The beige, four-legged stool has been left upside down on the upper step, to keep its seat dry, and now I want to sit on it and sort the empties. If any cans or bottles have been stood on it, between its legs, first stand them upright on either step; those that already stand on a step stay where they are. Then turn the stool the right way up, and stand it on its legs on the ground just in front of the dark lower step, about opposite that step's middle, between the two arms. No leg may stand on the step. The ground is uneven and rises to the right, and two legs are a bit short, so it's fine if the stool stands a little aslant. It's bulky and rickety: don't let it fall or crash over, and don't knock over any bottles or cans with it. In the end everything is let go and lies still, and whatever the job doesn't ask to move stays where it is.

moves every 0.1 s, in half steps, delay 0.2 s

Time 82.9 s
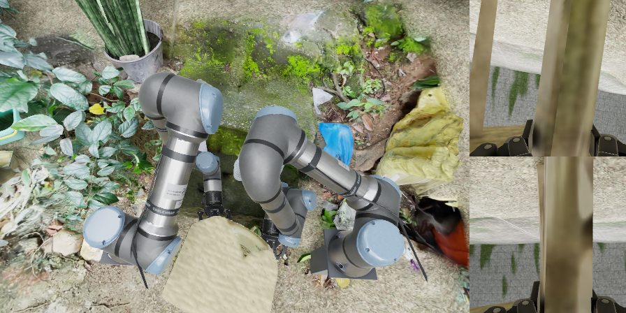C562 R536770274482526405598499482043 L487769303510520403597518514053

hold
hold
hold
hold
hold
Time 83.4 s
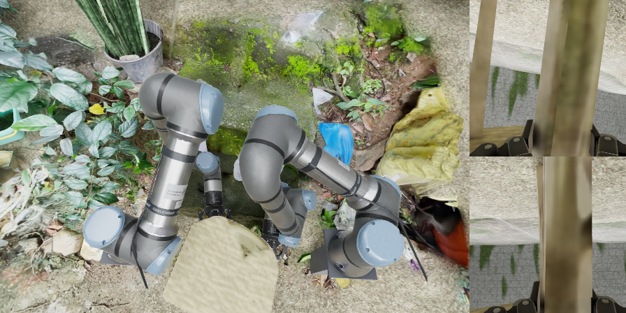C562 R537770274483526405598498482043 L487769303510520403597518514053

hold
R498500500500500500540 L500500500500500500535
R498500500500500500540 L500500500500500500535
R498500500500500500540 L500500500500500500535
R498500500500500500540 L500500500500500500535
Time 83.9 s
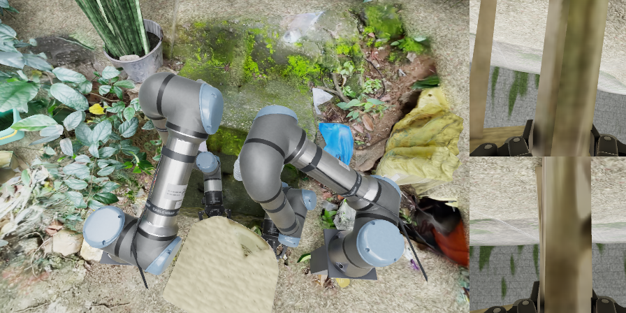C562 R537770274483526405598498482043 L487769303510520403597518514053

R500500500500500500540 L498500500500500500531
R500500500500500500529 L498500500500500500515
R502500500500500500515
R502500500500500500505
R502500500
